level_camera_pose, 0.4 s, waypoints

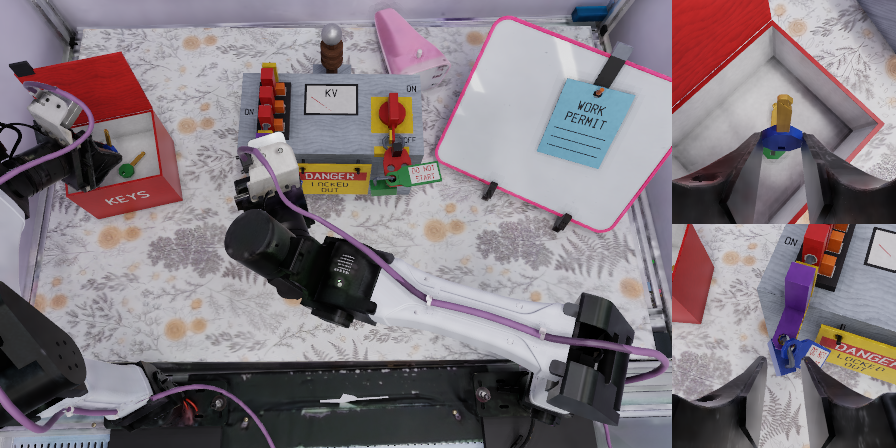R -94 646 266, -32 35 88, 94 1 33, 26. L -375 737 365, 47 49 73, 85 -4 -53, 25. Camera 893, 0 95 31, 100 0 0
R477661316468535588594501533026 L406684341547549573585496447025

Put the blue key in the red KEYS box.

R477662316469534589594501533027 L404684342546550573585499448014
